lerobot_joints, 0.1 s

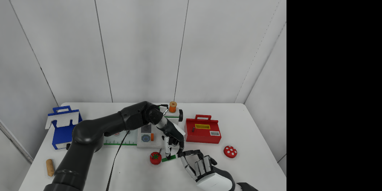R joints 2 -45 17 -19 -108 6 -55, 344 -166 224, 86 44 -25, -30 84 44, 71, tips -63 106 176, -56 200 166, -41 122 106, -58 127 97, -85 124 93. L joints -84 9 -81 36 -25 -1 -52, 380 -109 148, -67 14 -73, 33 -82 -46, 34, tips -5 125 186, -6 179 181, 5 124 115, 24 130 113, 45 130 116. Camera 9 5 828, 74 1 -67, 0 -100 -1
{"right_j1.pos": 2.0, "right_j2.pos": -44.6, "right_j3.pos": 16.6, "right_j4.pos": -19.0, "right_j5.pos": -107.9, "right_j6.pos": 5.5, "right_j7.pos": -54.9, "right_grip.pos": 74, "right_thumb_x.pos": -63.3, "right_thumb_y.pos": 105.8, "right_thumb_z.pos": 175.9, "right_index_x.pos": -56.4, "right_index_y.pos": 199.5, "right_index_z.pos": 165.6, "right_middle_x.pos": -40.7, "right_middle_y.pos": 121.9, "right_middle_z.pos": 105.7, "right_ring_x.pos": -58.5, "right_ring_y.pos": 127.3, "right_ring_z.pos": 97.2, "right_little_x.pos": -85.2, "right_little_y.pos": 123.8, "right_little_z.pos": 92.6, "left_j1.pos": -84.0, "left_j2.pos": 9.3, "left_j3.pos": -81.3, "left_j4.pos": 36.3, "left_j5.pos": -25.3, "left_j6.pos": -0.6, "left_j7.pos": -52.2, "left_grip.pos": 36, "left_thumb_x.pos": -5.2, "left_thumb_y.pos": 125.1, "left_thumb_z.pos": 186.1, "left_index_x.pos": -5.6, "left_index_y.pos": 179.0, "left_index_z.pos": 180.6, "left_middle_x.pos": 4.7, "left_middle_y.pos": 123.7, "left_middle_z.pos": 114.7, "left_ring_x.pos": 23.5, "left_ring_y.pos": 129.7, "left_ring_z.pos": 112.8, "left_little_x.pos": 44.6, "left_little_y.pos": 130.1, "left_little_z.pos": 116.3}

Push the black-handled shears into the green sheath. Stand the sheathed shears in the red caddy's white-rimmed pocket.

{"right_j1.pos": 1.4, "right_j2.pos": -43.8, "right_j3.pos": 17.5, "right_j4.pos": -17.6, "right_j5.pos": -108.8, "right_j6.pos": 5.7, "right_j7.pos": -55.9, "right_grip.pos": 25, "right_thumb_x.pos": -63.3, "right_thumb_y.pos": 105.2, "right_thumb_z.pos": 175.9, "right_index_x.pos": -56.3, "right_index_y.pos": 199.3, "right_index_z.pos": 165.6, "right_middle_x.pos": -40.7, "right_middle_y.pos": 121.9, "right_middle_z.pos": 105.7, "right_ring_x.pos": -58.5, "right_ring_y.pos": 127.3, "right_ring_z.pos": 97.2, "right_little_x.pos": -85.2, "right_little_y.pos": 123.8, "right_little_z.pos": 92.6, "left_j1.pos": -84.1, "left_j2.pos": 9.6, "left_j3.pos": -81.1, "left_j4.pos": 35.0, "left_j5.pos": -25.4, "left_j6.pos": 0.6, "left_j7.pos": -51.6, "left_grip.pos": 0, "left_thumb_x.pos": -5.2, "left_thumb_y.pos": 125.0, "left_thumb_z.pos": 186.1, "left_index_x.pos": -5.6, "left_index_y.pos": 179.1, "left_index_z.pos": 180.6, "left_middle_x.pos": 4.7, "left_middle_y.pos": 123.7, "left_middle_z.pos": 114.7, "left_ring_x.pos": 23.5, "left_ring_y.pos": 129.7, "left_ring_z.pos": 112.8, "left_little_x.pos": 44.6, "left_little_y.pos": 130.1, "left_little_z.pos": 116.3}
